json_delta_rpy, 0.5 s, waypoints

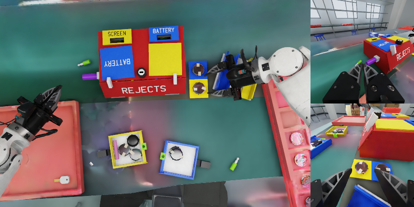R 443 -147 46, -13 78 -61, 99 17 0, 59. L 414 347 127, 80 -45 -41, -49 -87 0, 0. Camera 301 -1 868, 9 5 -99, 0 -100 -5

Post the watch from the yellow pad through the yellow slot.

{"right": {"position": {"x": -1.0, "y": -0.3, "z": -5.6}, "rotation": {"roll": -0.1, "pitch": 0.0, "yaw": 0.1}}, "left": {"position": {"x": 0.1, "y": -0.2, "z": 0.1}, "rotation": {"roll": 0.0, "pitch": 0.1, "yaw": 0.1}}}
